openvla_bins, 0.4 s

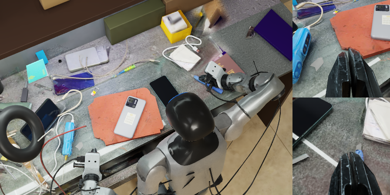R 212 -74 1593, -72 -11 68, 46 -82 35, 0. L -181 187 1427, -1 -71 71, 99 7 9, 0. Camera 1431, 0 -47 -88

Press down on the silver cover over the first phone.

116 134 123 147 116 113 0 130 121 131 121 116 152 0
